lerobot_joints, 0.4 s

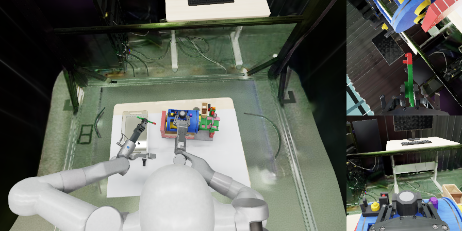R joints 18 15 -61 -89 24 -6 -65, 519 -52 221, 99 -13 0, -13 -99 -1, 34. L joints -78 62 127 -114 42 44 15, 479 150 248, 89 -44 -14, 14 55 -82, 14. Camera 30 4 1229, 43 -1 -90, -6 -100 -2
{"right_j1.pos": 18.0, "right_j2.pos": 15.1, "right_j3.pos": -61.2, "right_j4.pos": -89.0, "right_j5.pos": 23.7, "right_j6.pos": -6.3, "right_j7.pos": -65.4, "right_grip.pos": 48, "left_j1.pos": -78.2, "left_j2.pos": 61.5, "left_j3.pos": 126.9, "left_j4.pos": -114.4, "left_j5.pos": 41.9, "left_j6.pos": 43.7, "left_j7.pos": 14.8, "left_grip.pos": 20}

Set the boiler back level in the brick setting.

{"right_j1.pos": 17.9, "right_j2.pos": 15.0, "right_j3.pos": -61.4, "right_j4.pos": -88.8, "right_j5.pos": 23.6, "right_j6.pos": -6.2, "right_j7.pos": -65.3, "right_grip.pos": 0, "left_j1.pos": -78.2, "left_j2.pos": 61.5, "left_j3.pos": 126.9, "left_j4.pos": -114.4, "left_j5.pos": 41.9, "left_j6.pos": 43.7, "left_j7.pos": 14.8, "left_grip.pos": 0}
